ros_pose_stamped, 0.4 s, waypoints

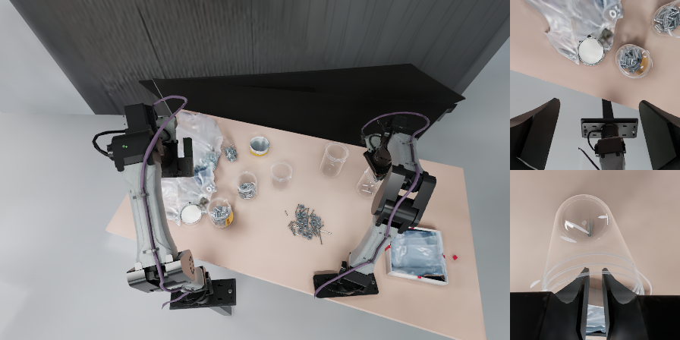R 344 -409 103, 17 -8 -98, 23 -97 12, 14. L 271 269 326, 48 -1 -88, -2 -100 0, 87. Camera -125 49 954, 53 -1 -85, -5 -100 -2
right_pose: {position: {x: 0.3436, y: -0.4094, z: 0.1029}, orientation: {x: 0.988, y: 0.121, z: 0.078, w: 0.051}}
right_gripper: {position: 0.0137}
left_pose: {position: {x: 0.2710, y: 0.2686, z: 0.3264}, orientation: {x: 0.969, y: -0.009, z: 0.247, w: 0.005}}
left_gripper: {position: 0.0870}

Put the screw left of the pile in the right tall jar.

right_pose: {position: {x: 0.3425, y: -0.4089, z: 0.1281}, orientation: {x: 0.988, y: 0.121, z: 0.079, w: 0.054}}
right_gripper: {position: 0.0136}
left_pose: {position: {x: 0.2709, y: 0.2686, z: 0.3264}, orientation: {x: 0.969, y: -0.009, z: 0.247, w: 0.005}}
